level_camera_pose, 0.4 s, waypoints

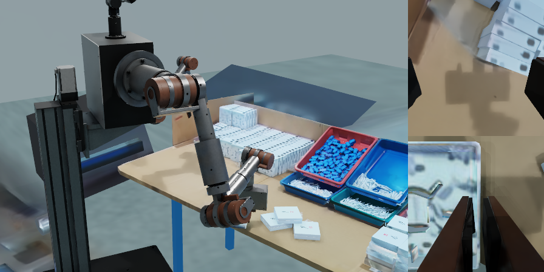R 158 885 1550, 5 97 22, 98 0 -19, 6. L -38 718 2281, 23 96 13, 89 -16 -43, 72. Base. Camera 910, 0 34 94, 100 0 0
R540721637505597522598500481006 L491680820523596513589484457072 B500500500

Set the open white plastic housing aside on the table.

R540721637505597522598500481000 L491680820523596513589484457071
